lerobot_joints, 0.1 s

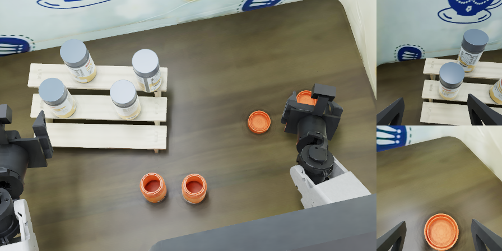R joints 23 -15 11 106 -27 -14 -38, 463 -271 73, 81 -32 -49, -37 -93 0, 71. L joints -24 15 11 -128 13 44 11, 465 312 264, 86 -11 -50, -12 -99 0, 69. Camera 160 68 1065, 28 -6 -96, -19 -98 0
{"right_j1.pos": 22.8, "right_j2.pos": -14.6, "right_j3.pos": 11.1, "right_j4.pos": 105.7, "right_j5.pos": -26.8, "right_j6.pos": -14.1, "right_j7.pos": -37.6, "right_grip.pos": 79, "left_j1.pos": -24.3, "left_j2.pos": 14.7, "left_j3.pos": 11.1, "left_j4.pos": -128.0, "left_j5.pos": 12.7, "left_j6.pos": 44.4, "left_j7.pos": 10.5, "left_grip.pos": 77}

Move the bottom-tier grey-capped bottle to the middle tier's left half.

{"done": true}
